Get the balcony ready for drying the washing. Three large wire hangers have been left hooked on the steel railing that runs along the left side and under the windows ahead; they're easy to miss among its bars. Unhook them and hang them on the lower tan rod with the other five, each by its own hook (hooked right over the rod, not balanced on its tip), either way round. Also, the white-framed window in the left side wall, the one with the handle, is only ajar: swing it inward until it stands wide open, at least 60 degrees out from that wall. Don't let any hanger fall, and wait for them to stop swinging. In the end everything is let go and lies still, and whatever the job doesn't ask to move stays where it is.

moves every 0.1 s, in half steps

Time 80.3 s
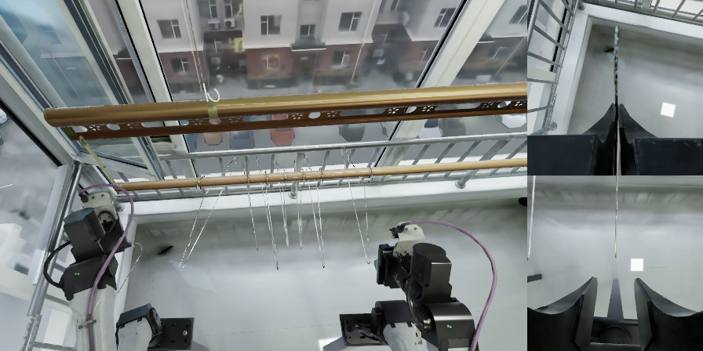C557 R581695315493564576600500509039 L408690331474561575596505529003

L604446504522538495498
L587452513522530495498
L563458518520520495498
L547462519518512495498
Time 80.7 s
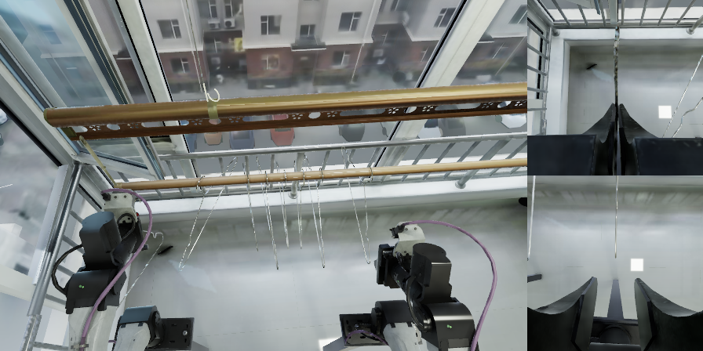C557 R581695315493564576600500509039 L423685332490554583599503510003

L523464515518504495498
L509464513518500497498
L503466512516498497498
L501468512516498497498
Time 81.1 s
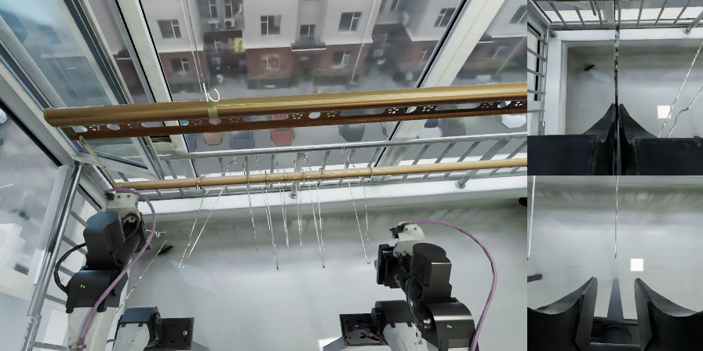C557 R581695315493564576600500509039 L424684333491554584600502510003

L503468512516500497498
L505468512516500497498
L505472510514500497498
L504480508510502497498
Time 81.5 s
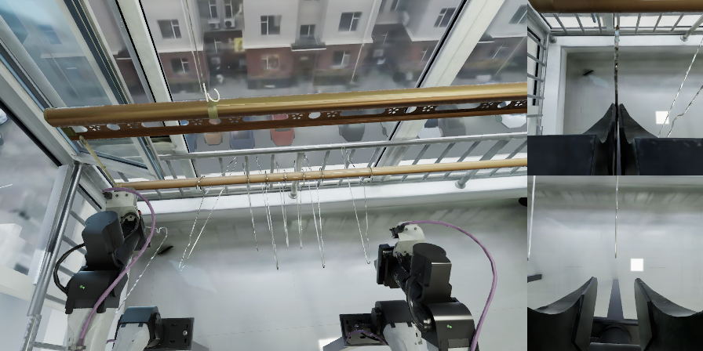C557 R581695315493564576600500509039 L424682334491551585599501510003

L502488504506500498498
L502496502
hold
hold
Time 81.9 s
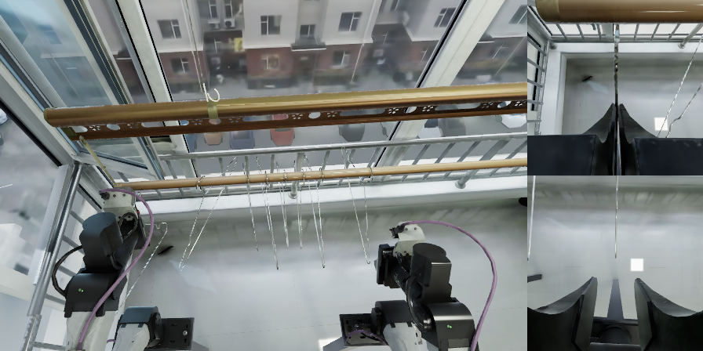C557 R581695315493564576600500509039 L424680334491547588599500510003

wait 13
L500484502
L500466506502500500498
L497460522510500501498
L496470532518500503498
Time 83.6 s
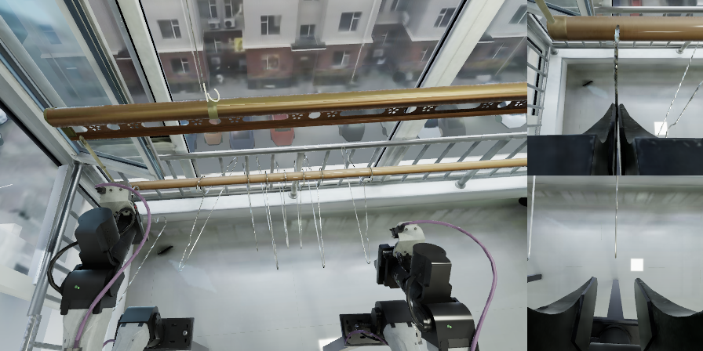C557 R581695315493564576600500509039 L424674336491544589599500510003

L495490546526502503498
L495500560534502504498
L495524560540502506498
L495526556546502507498
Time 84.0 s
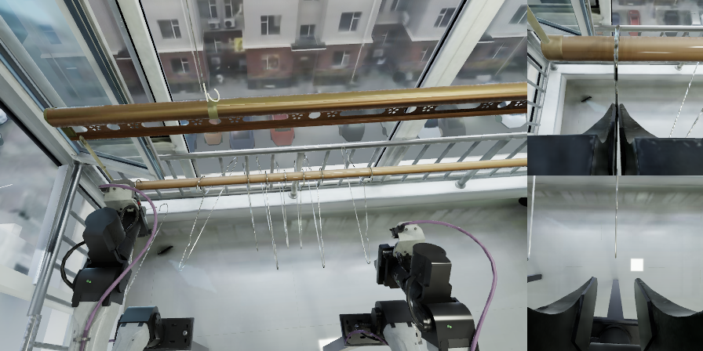C557 R581695315493564576600500509039 L424678344490533594599499510003

L495520548552502507498
L496520540552502507498
L496516534550502509498
L494504532550500509498
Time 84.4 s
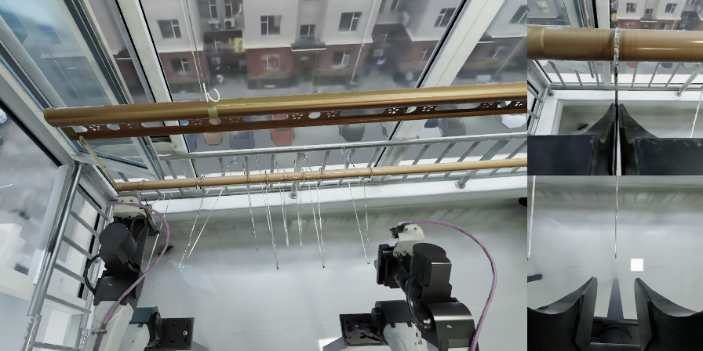C557 R581695315493564576600500509039 L424686349490514599599498510003

L495484524540500508498
L495484522536500508498
L495488518532500508498
L495494512528500508498
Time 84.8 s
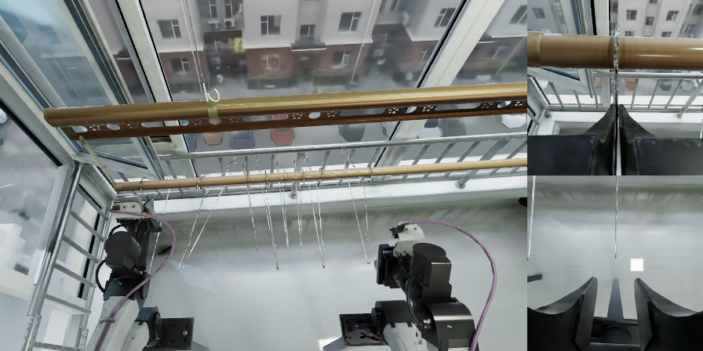C557 R581695315493564576600500509039 L423686353490500600599498510003

L495494510524500507498
L495494510520500507498
L496498508518500507498
L496500506514500507498
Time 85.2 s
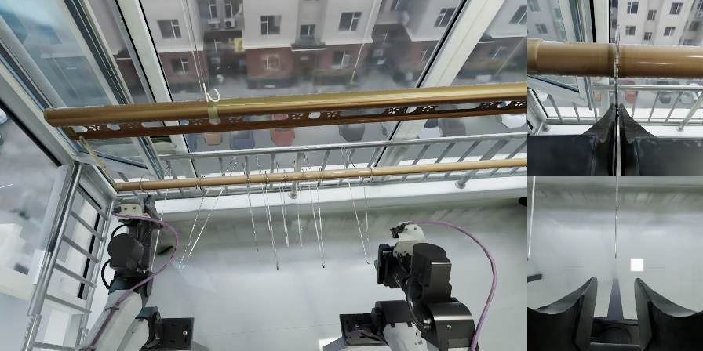C557 R581695315493564576600500509039 L423685356490491599599497510003

L496506506510500507498
L496508504506500506498
L496508500504500506498
L496512496
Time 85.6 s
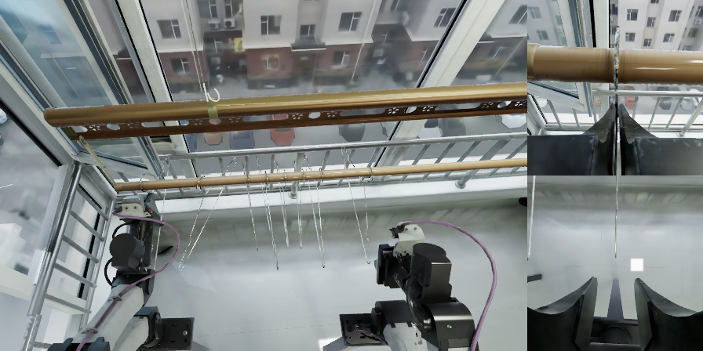C557 R581695315493564576600500509039 L423685358490488599599497510003

L496514494
L496514494
L496514494
L498514494
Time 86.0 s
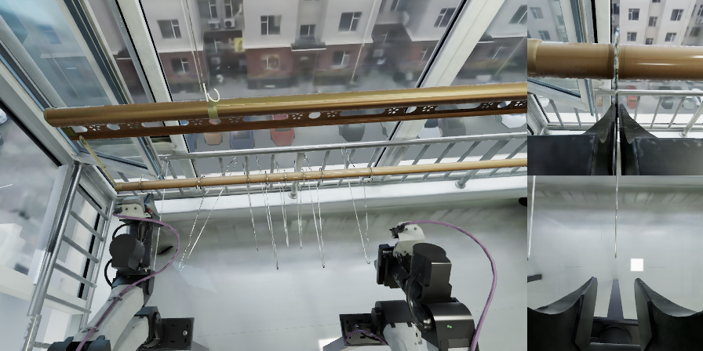C557 R581695315493564576600500509039 L422686357490488599599499510003

L502508494
L502506498
L502504498
hold
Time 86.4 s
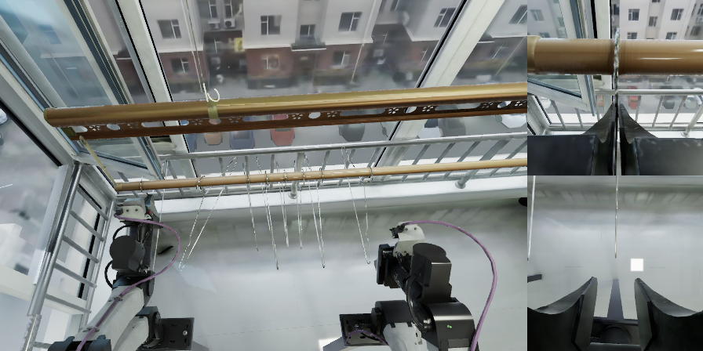C557 R581695315493564576600500509039 L423687357490488599600500510003

hold
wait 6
L500502500498500500537
L500502500498500500537
L500502500498500500527
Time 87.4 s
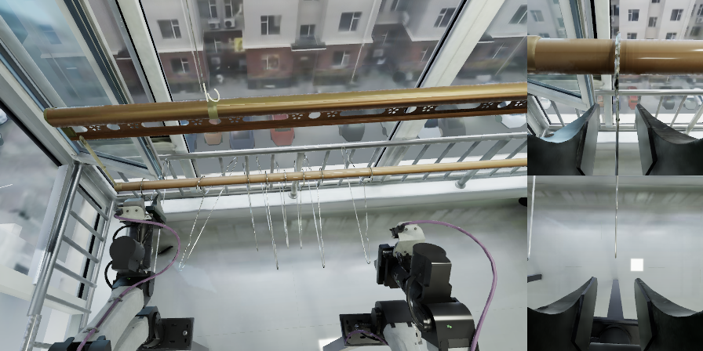C557 R581695315493564576600500509039 L423686357490487599600500510038

hold
L500506502
L500504502
hold
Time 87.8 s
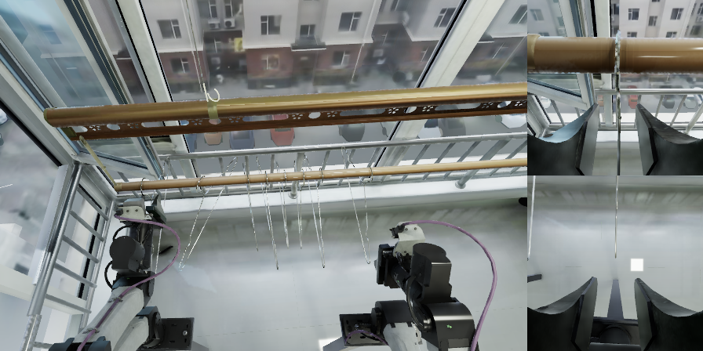C557 R581695315493564576600500509039 L423687357490488599600500510039

L500498496
L501494490496500498500
L501490480494500498500
L502490472492500498500
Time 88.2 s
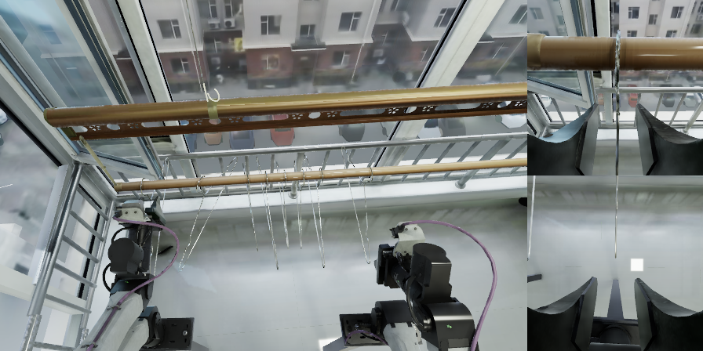C557 R581695315493564576600500509039 L423686354490489599600500510039

L504490472486500497500
L504490472480500497500
L504486468474500497500
L504486462472500496500
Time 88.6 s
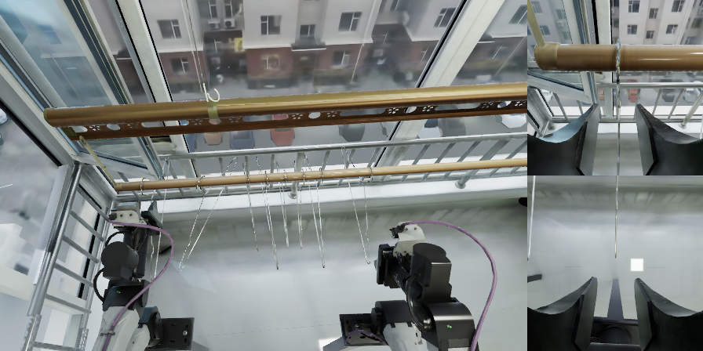C557 R581695315493564576600500509039 L423681349490493599600500510039

L505490454468500496500
L505496448464500496500
L505492444460500496500
L505490440458498494500
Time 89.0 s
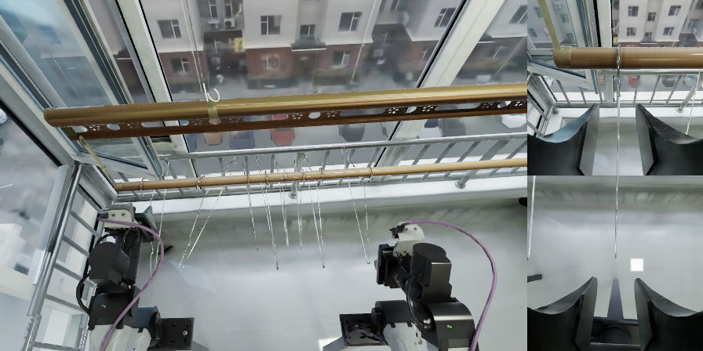C557 R581695315493564576600500509039 L424676342490503600600501510039

L507486440460498494500
L507486442464498496500
L503492448470498496500
L496496456476494497500
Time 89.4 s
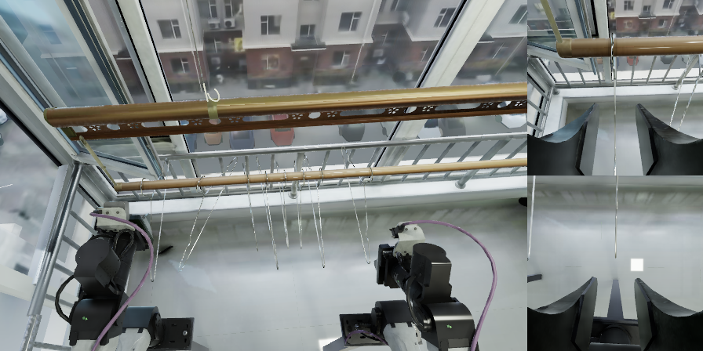C557 R581695315493564576600500509039 L426671334493519598600501507039

L494502470482494495500
L495502484488494495500
L494498492494494496500
L494492498498494496500
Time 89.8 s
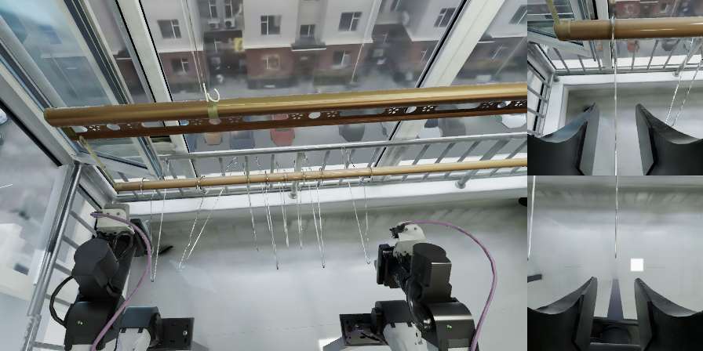C557 R581695315493564576600500509039 L426673331493526596600502507039

L494486500502494496500
L496482502504494496500
L496484502504494498500
L494488502
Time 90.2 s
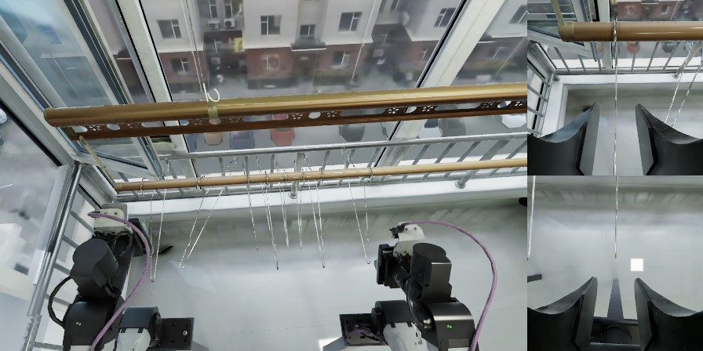C557 R581695315493564576600500509039 L425671330491525596600500509039

L496494502
L496496502
hold
hold
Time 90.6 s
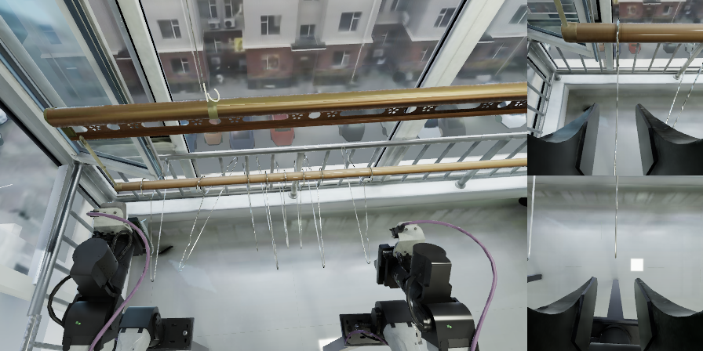C557 R581695315493564576600500509039 L425671330490525596600500510039

hold
hold
hold
hold
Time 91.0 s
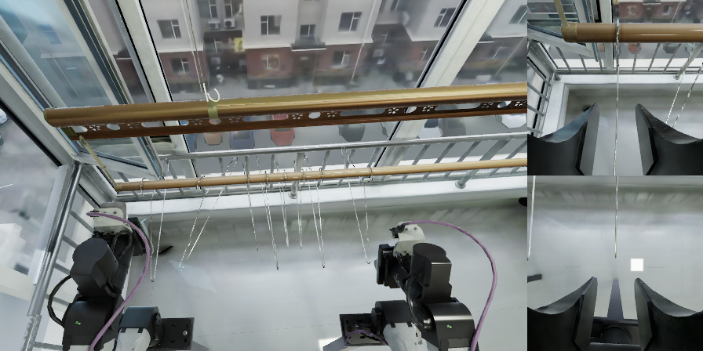C557 R581695315493564576600500509039 L425671330490525596600500510039

hold
hold
hold
hold
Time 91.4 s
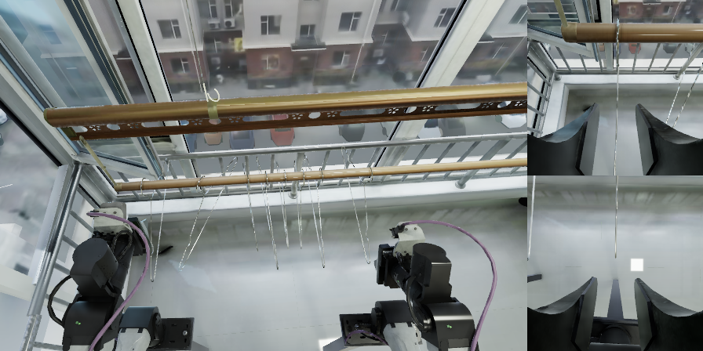C557 R581695315493564576600500509039 L425671330490525596600500510039

hold
hold
hold
hold
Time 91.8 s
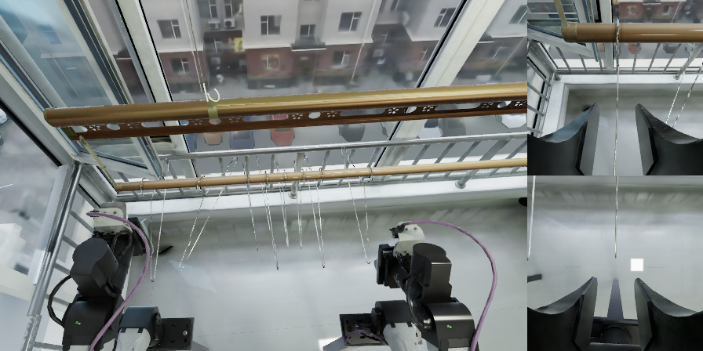C557 R581695315493564576600500509039 L425671330490525596600500510039

done
